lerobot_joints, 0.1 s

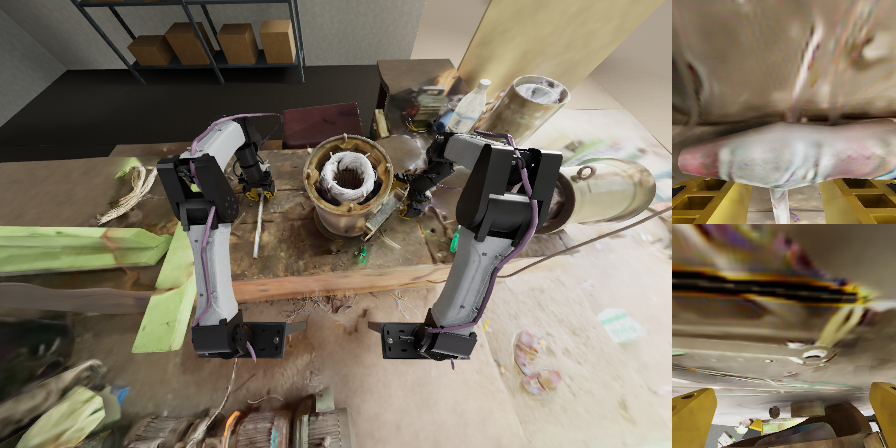R joints -10 136 103 -71 -31 68, 409 -213 23, -10 54 -84, -99 -16 1, 94. L joints 4 151 135 -89 0 0, 438 256 15, -26 -2 -96, 7 -100 0, 40. Camera 55 -16 575, 44 2 -90, 0 -100 -2
{"right_j1.pos": -9.9, "right_j2.pos": 135.5, "right_j3.pos": 103.2, "right_j4.pos": -70.5, "right_j5.pos": -30.9, "right_j6.pos": 67.6, "right_grip.pos": 100, "left_j1.pos": 3.6, "left_j2.pos": 151.0, "left_j3.pos": 135.1, "left_j4.pos": -89.4, "left_j5.pos": -0.1, "left_j6.pos": -0.5, "left_grip.pos": 42}

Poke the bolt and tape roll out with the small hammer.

{"right_j1.pos": -9.9, "right_j2.pos": 135.5, "right_j3.pos": 103.2, "right_j4.pos": -70.5, "right_j5.pos": -30.9, "right_j6.pos": 67.6, "right_grip.pos": 100, "left_j1.pos": 3.7, "left_j2.pos": 151.3, "left_j3.pos": 135.2, "left_j4.pos": -90.7, "left_j5.pos": -0.2, "left_j6.pos": -0.4, "left_grip.pos": 42}
